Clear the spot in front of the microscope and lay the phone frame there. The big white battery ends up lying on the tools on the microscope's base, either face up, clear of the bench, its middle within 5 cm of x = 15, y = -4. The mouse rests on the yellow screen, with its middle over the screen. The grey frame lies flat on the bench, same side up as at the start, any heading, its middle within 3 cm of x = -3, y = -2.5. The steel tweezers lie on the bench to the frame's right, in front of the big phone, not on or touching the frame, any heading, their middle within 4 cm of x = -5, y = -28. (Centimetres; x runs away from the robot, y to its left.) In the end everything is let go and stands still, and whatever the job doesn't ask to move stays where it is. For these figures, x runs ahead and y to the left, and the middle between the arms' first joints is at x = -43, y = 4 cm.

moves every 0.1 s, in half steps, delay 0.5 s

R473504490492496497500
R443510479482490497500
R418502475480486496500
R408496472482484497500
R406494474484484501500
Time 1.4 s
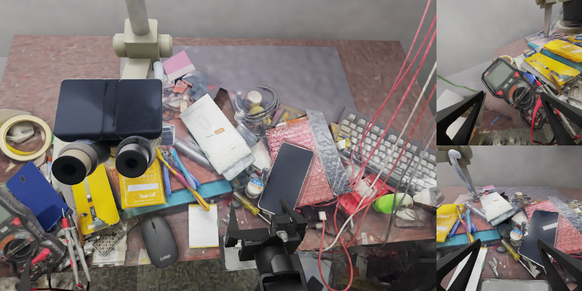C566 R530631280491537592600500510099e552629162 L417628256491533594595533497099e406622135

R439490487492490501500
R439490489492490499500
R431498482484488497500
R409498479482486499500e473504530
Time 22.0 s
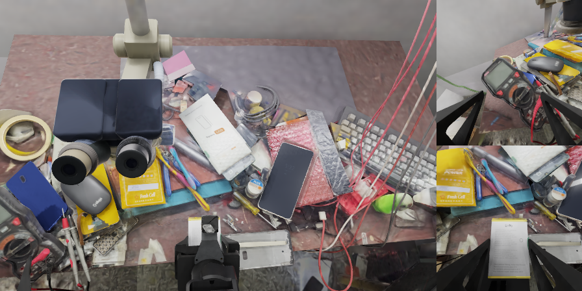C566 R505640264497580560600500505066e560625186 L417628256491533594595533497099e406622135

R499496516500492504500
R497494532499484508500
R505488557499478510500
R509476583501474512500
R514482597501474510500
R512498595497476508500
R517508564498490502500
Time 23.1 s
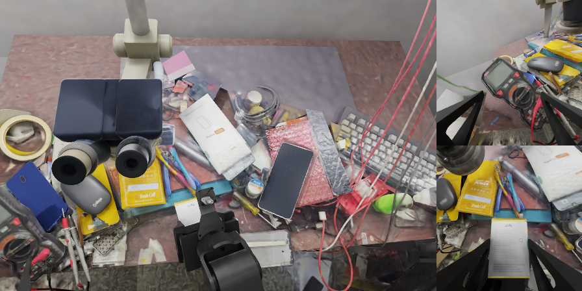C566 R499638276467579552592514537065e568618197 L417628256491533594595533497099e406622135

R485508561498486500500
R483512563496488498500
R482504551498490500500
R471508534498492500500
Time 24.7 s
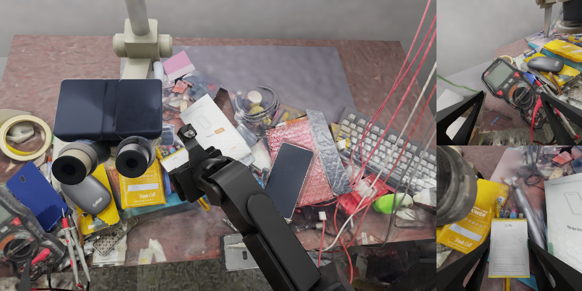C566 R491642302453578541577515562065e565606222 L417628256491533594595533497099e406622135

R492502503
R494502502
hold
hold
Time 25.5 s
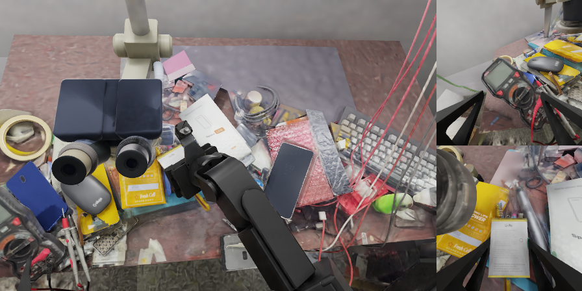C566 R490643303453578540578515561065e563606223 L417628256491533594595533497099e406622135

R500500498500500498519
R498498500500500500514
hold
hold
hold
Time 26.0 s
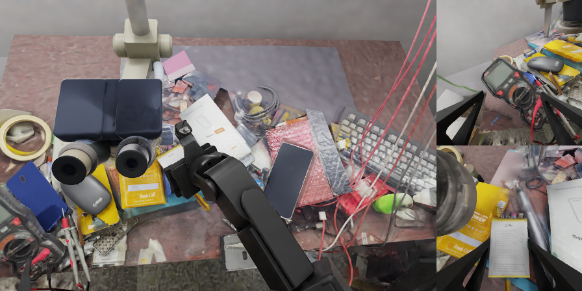C566 R490643303453579540578515561070e562606223 L417628256491533594595533497099e406622135

hold
R517484487500498502500
R534470477500494502500
R547464460502488504500
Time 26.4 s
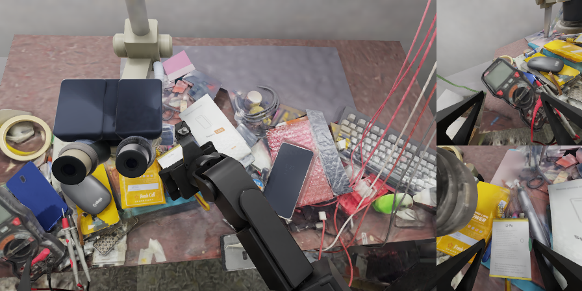C566 R490643303453579540577515561084e563606223 L417628256491533594595533497099e406622135

R570476450502488502500
R573488444500488502500
R563488441502482500500
R564484447504476496500
R564488455504478496500
R570496457507476493500
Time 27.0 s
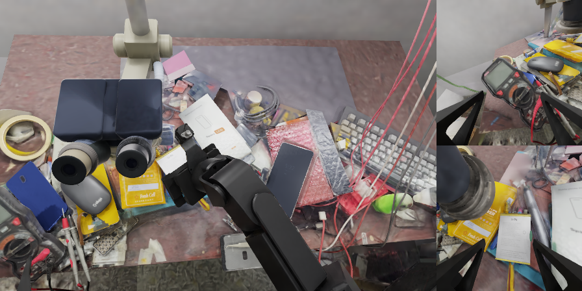C566 R494638296449578535572517567084e569605220 L417628256491533594595533497099e406622135

R568502451507470491500
R551502468505482492500
R550506472505482488507
R546508458505470488507
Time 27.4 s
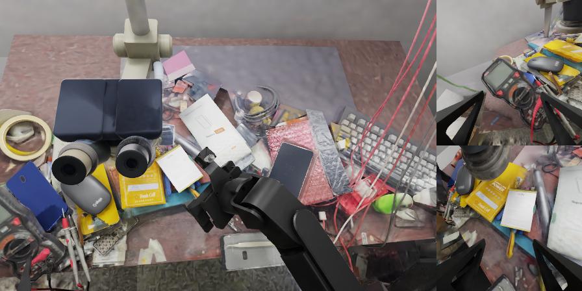C566 R504637285444579526560517578084e582602213 L417628256491533594595533497099e406622135

R562512455507466485506
R575510464509468483500
R569514463507468483505
R565510465507468485500
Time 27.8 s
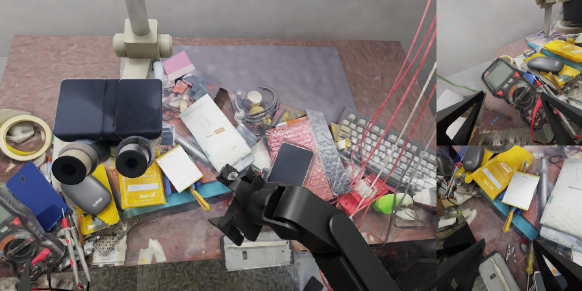C566 R513637277443580518543510590088e592596210 L417628256491533594595533497099e406622135

R549506484505484488500
R549506488505488488500
R546506482505480490500
R550504482505482490500
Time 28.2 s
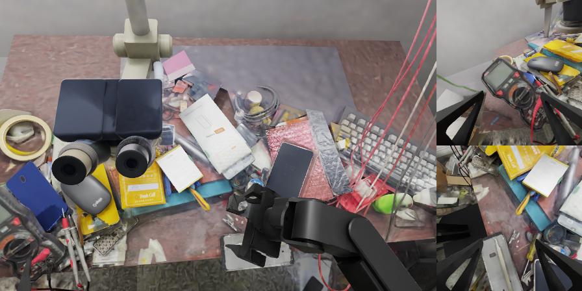C566 R522640269446584509522503598093e597591208 L417628256491533594595533497099e406622135

R543504493503492490500
R535502493503494492505
R531502492502492494505
R535500493503492492500
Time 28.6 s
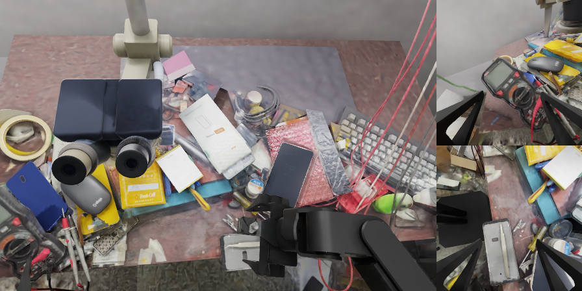C566 R529641263450586504504498600095e601587207 L417628256491533594595533497099e406622135

R533500493503494492500
R531500494502494494500e509494489
R529498492504492494500
R526496496504496496500
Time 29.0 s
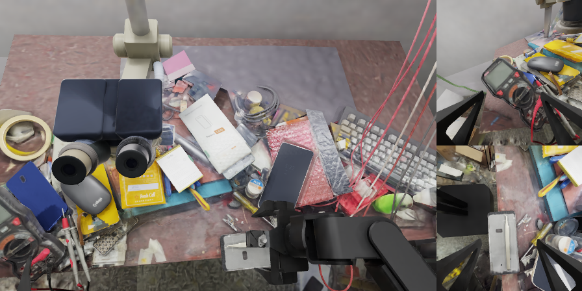C566 R532642261452588501497496600099e603586207 L417628256491533594595533497099e406622135

R521498494
R520500496
R516498497
R516498499
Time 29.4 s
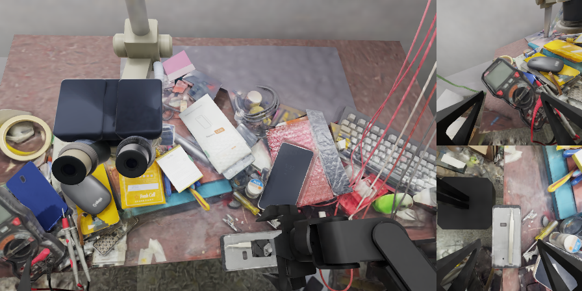C566 R535642260455589501491495599099e603585206 L417628256491533594595533497099e406622135

R516498499
R516498499
R512498499
R506498496
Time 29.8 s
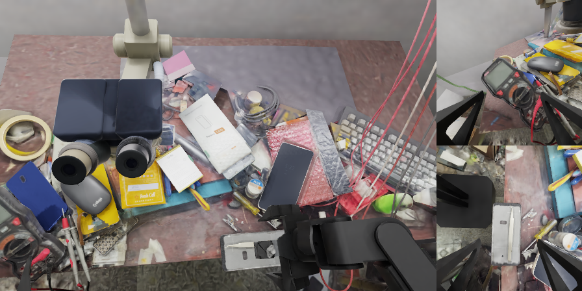C566 R536643260455589500490495599099e604585206 L417628256491533594595533497099e406622135

hold
hold
hold
hold
hold
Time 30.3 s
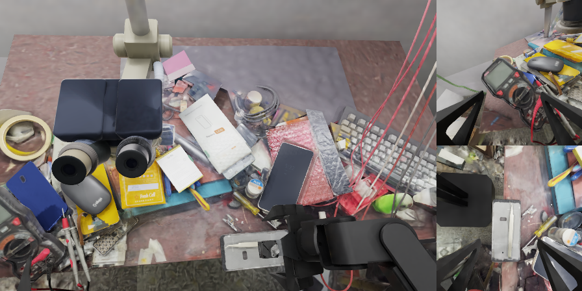C566 R538643260456590501491495599099e604584205 L417628256491533594595533497099e406622135

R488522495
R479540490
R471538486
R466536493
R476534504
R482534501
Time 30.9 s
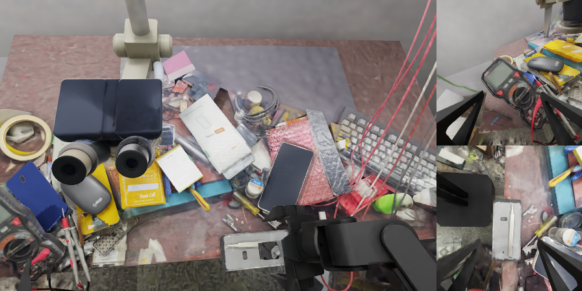C566 R538643260457590502490493599099e604585204 L417628256491533594595533497099e406622135

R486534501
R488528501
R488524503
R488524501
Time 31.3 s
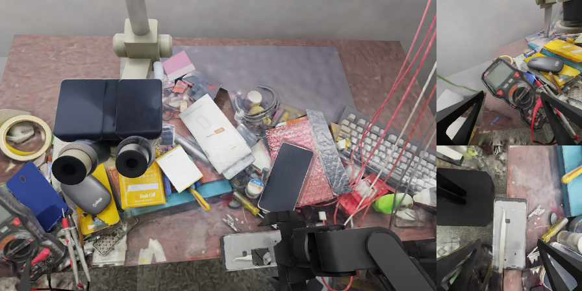C566 R536649258457590502489493599099e603588203 L417628256491533594595533497099e406622135

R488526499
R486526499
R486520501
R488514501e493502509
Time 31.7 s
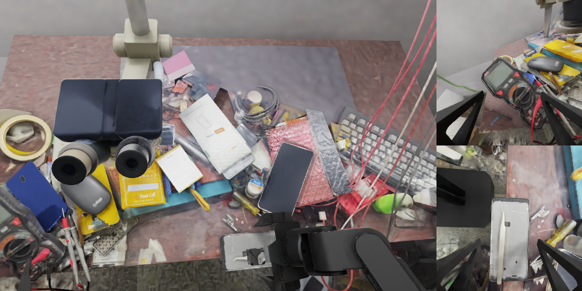C566 R535653258457590502489493599099e601590203 L417628256491533594595533497099e406622135

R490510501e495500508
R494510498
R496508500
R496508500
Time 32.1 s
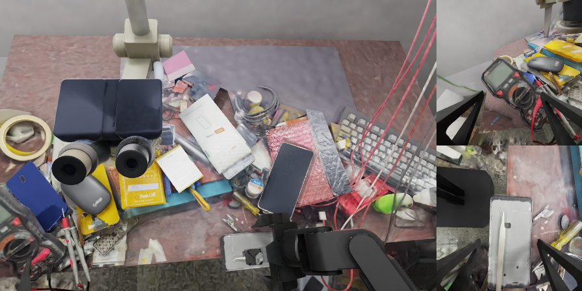C566 R535656258457590502489493599099e600592203 L417628256491533594595533497099e406622135

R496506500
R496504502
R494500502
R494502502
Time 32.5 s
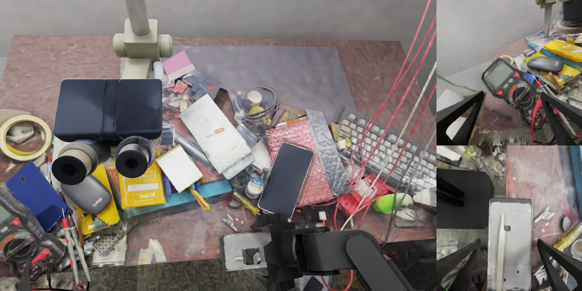C566 R534657258456590502490493599099e600592204 L417628256491533594595533497099e406622135

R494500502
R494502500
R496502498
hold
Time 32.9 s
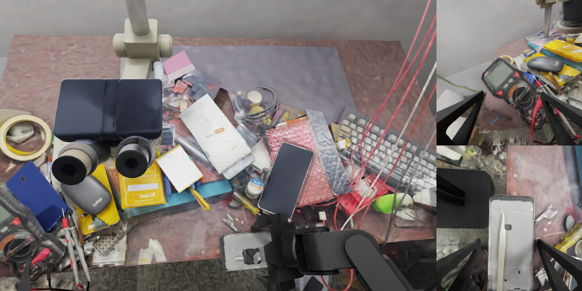C566 R534657258457590501490494599099e600592204 L417628256491533594595533497099e406622135

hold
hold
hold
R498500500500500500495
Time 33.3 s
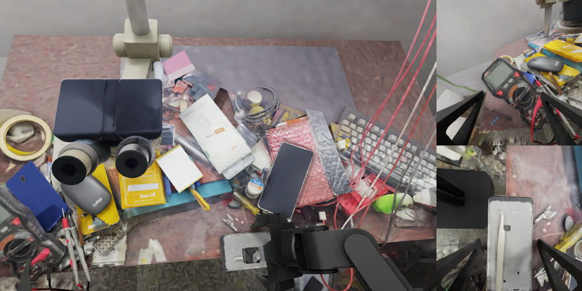C566 R534657258457590501490494599099e599592204 L417628256491533594595533497099e406622135

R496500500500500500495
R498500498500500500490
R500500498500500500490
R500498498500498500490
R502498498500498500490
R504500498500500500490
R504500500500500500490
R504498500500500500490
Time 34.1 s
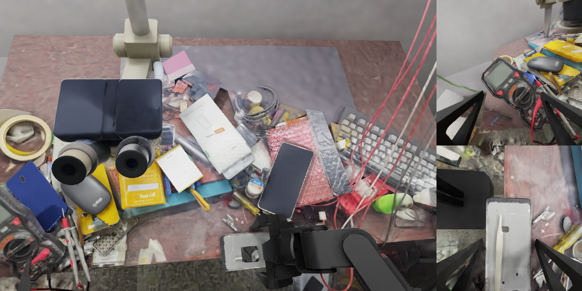C566 R533657259457590502491493599086e599592204 L417628256491533594595533497099e406622135

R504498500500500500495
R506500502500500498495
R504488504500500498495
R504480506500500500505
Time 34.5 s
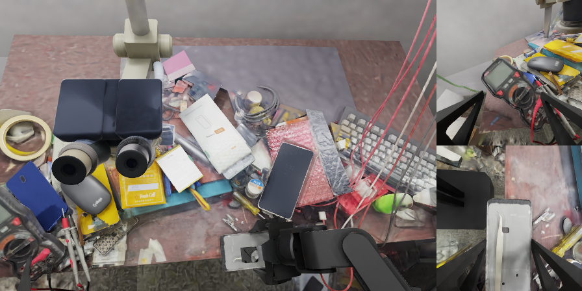C566 R533657258456590501490494599075e599592204 L417628256491533594595533497099e406622135

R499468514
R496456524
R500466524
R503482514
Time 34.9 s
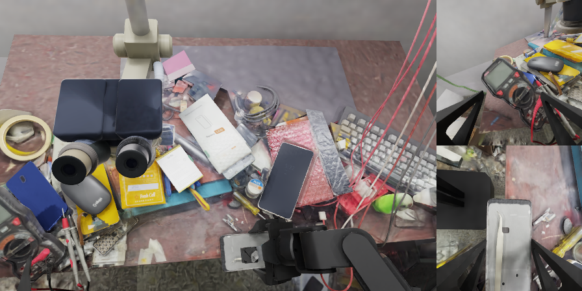C566 R533657258456590501490495599075e599592205 L417628256491533594595533497099e406622135

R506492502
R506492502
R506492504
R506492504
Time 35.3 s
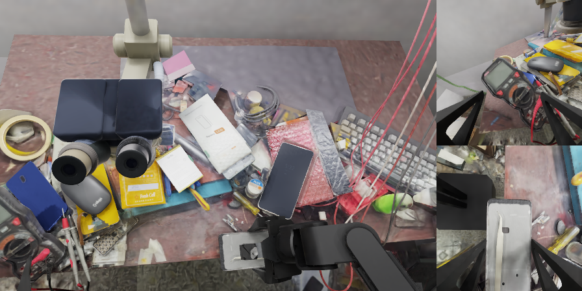C566 R532653260455589500491495599075e599591206 L417628256491533594595533497099e406622135

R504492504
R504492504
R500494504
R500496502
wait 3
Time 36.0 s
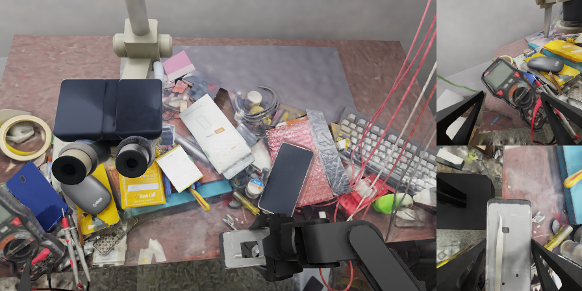C566 R532652260456590500490495599075e599590206 L417628256491533594595533497099e406622135

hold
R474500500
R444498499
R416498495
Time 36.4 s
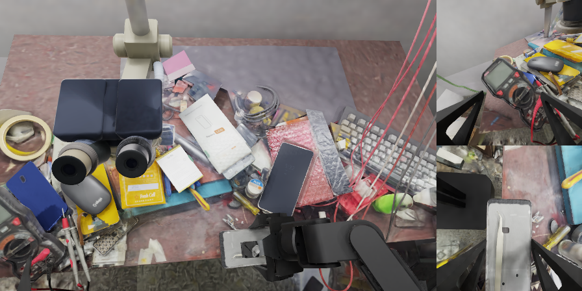C566 R532652260457590501491494599075e599591207 L417628256491533594595533497099e406622135

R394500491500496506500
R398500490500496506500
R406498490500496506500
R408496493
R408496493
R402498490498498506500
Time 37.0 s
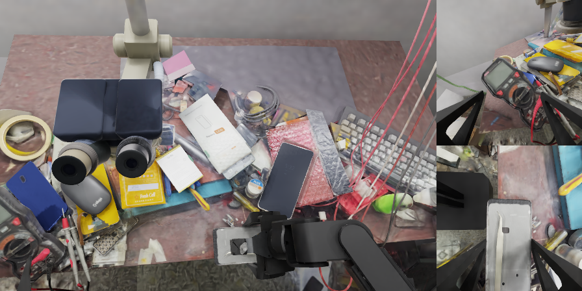C566 R524652261459591502493494600075e595593209 L417628256491533594595533497099e406622135

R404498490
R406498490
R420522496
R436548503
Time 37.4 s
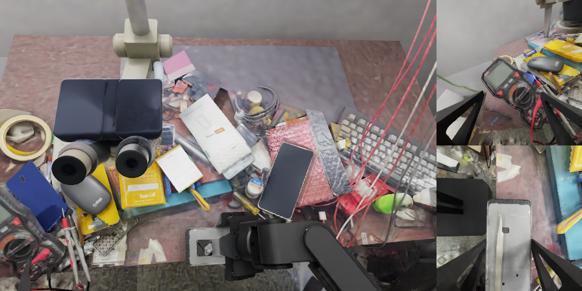C566 R510652261458591503493494600075e587598213 L417628256491533594595533497099e406622135

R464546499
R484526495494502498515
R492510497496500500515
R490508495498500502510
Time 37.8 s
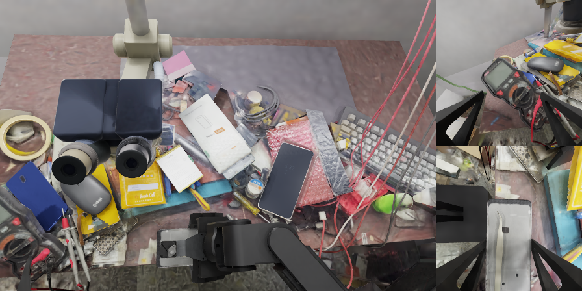C566 R495651260456590503492492599075e579603216 L417628256491533594595533497099e406622135

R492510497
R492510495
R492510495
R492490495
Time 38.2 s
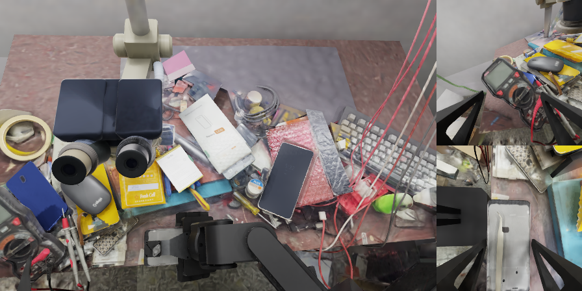C566 R492656261457590503492493599088e574605217 L417628256491533594595533497099e406622135

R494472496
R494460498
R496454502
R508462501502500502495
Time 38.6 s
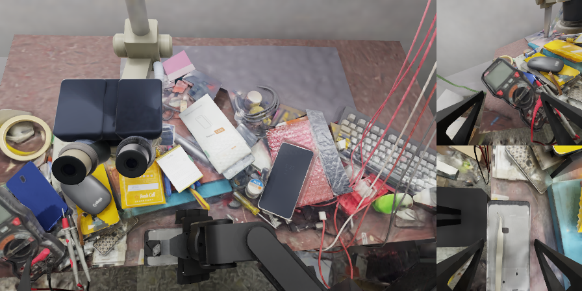C566 R491656261456590502492494600088e574605217 L417628256491533594595533497099e406622135

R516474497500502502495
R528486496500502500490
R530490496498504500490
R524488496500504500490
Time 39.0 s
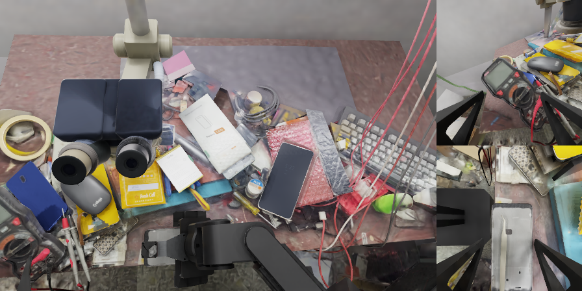C566 R489652259457590499492497600088e574605217 L417628256491533594595533497099e406622135

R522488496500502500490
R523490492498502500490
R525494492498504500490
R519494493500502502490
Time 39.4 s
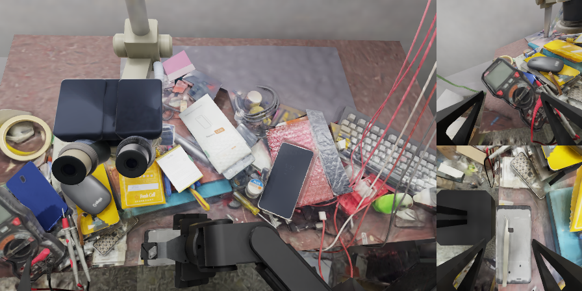C566 R492650258457590498493499600075e575604217 L417628256491533594595533497099e406622135

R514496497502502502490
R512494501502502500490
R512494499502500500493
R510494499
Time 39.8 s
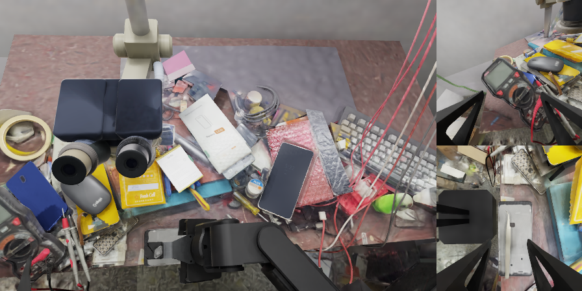C566 R494649257457590497494500600059e577603217 L417628256491533594595533497099e406622135

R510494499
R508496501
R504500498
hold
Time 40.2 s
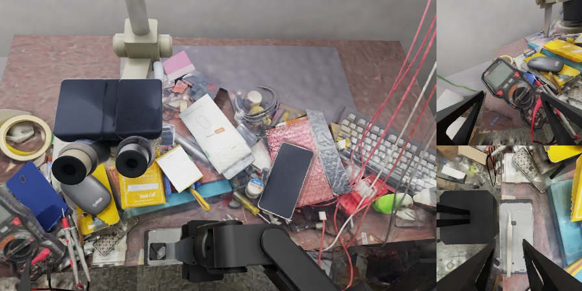C566 R494649257457590497494500600044e578603216 L417628256491533594595533497099e406622135

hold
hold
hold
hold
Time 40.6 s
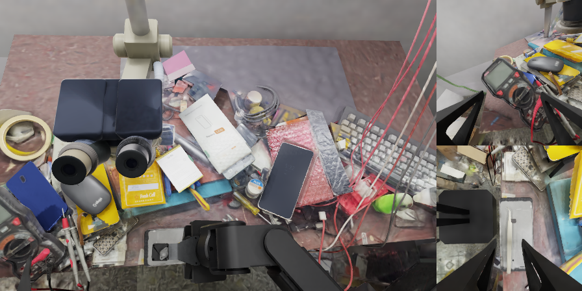C566 R495649257457590498495500600044e579603216 L417628256491533594595533497099e406622135

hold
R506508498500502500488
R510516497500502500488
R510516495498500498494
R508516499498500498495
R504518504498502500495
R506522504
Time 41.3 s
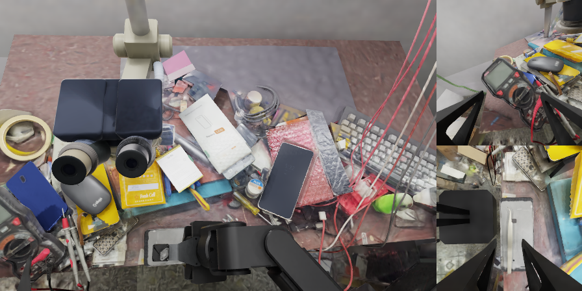C566 R496649257456590499495499600035e579603215 L417628256491533594595533497099e406622135

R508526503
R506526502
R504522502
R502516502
